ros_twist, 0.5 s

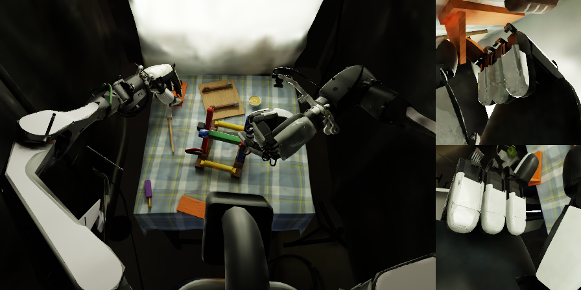R 346 -36 223, 31 49 -82, 87 -49 4, 30, tips 45 100 68, 46 44 73, 24 75 6, 38 73 -9, 50 73 -26. L 584 165 33, -7 -87 -49, 100 -8 -1, 6, tips 39 -88 69, 39 -55 70, 23 -73 11, 38 -73 -4, 48 -73 -18. Camera -12 25 755, 50 1 -86, 3 -100 1

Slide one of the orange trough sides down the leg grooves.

right_twist: {linear: {x: 0.000, y: 0.000, z: 0.000}, angular: {x: 0.00, y: 0.00, z: 0.00}}
right_gripper: {position: 0.035}
right_thumb: {thumb_x: 0.000, thumb_y: 0.000, thumb_z: 0.000}
right_index: {index_x: 0.000, index_y: 0.000, index_z: 0.000}
right_middle: {middle_x: 0.000, middle_y: 0.000, middle_z: 0.000}
right_ring: {ring_x: 0.000, ring_y: 0.000, ring_z: 0.000}
right_little: {little_x: 0.000, little_y: 0.000, little_z: 0.000}
left_twist: {linear: {x: -0.007, y: -0.006, z: 0.044}, angular: {x: 0.02, y: -0.03, z: -0.04}}
left_gripper: {position: 0.000}
left_thumb: {thumb_x: 0.000, thumb_y: 0.000, thumb_z: 0.000}
left_index: {index_x: 0.000, index_y: 0.000, index_z: 0.000}
left_middle: {middle_x: 0.000, middle_y: 0.000, middle_z: 0.000}
left_ring: {ring_x: 0.000, ring_y: 0.000, ring_z: 0.000}
left_little: {little_x: 0.000, little_y: 0.000, little_z: 0.000}
